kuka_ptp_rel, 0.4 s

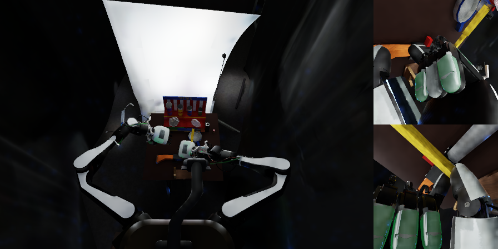R joints -22 -59 42 16 -6 -113, 351 -47 68, -35 9 -93, -36 -93 5, 7, tips 48 85 63, 47 52 70, 21 76 6, 35 74 -11, 48 72 -25. L joints 13 -64 81 116 -62 -13, 425 133 89, -27 8 -96, 2 -100 -8, 29, tips 31 -97 73, 31 -41 76, 20 -73 13, 36 -71 1, 49 -73 -16. Camera -101 -20 1123, 54 0 -84, 0 -100 1

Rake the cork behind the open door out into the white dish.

R: PTP_REL {A1 -0.61, A2 -1.39, A3 2.33, A4 7.55, A5 0.08, A6 -7.70}
R: GRIP(0.0)
L: GRIP(32.7)
